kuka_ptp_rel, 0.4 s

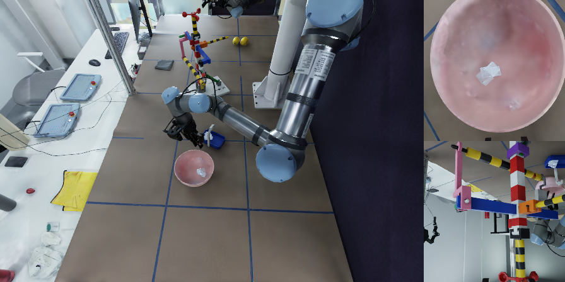R joints 51 -85 121 -9 107 -149, 446 -220 479, 47 86 -22, -88 48 1, 44. L joints -59 -105 -102 -65 -130 -81, 463 525 144, -31 16 -94, 78 -51 -35, 33. Camera 360 1117 1016, 3 -58 -82, -100 -4 -2

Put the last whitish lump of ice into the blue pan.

R: GRIP(44.5)
L: PTP_REL {A1 -1.55, A2 0.32, A3 1.41, A4 -0.28, A5 -0.51, A6 -6.47}
L: GRIP(33.1)
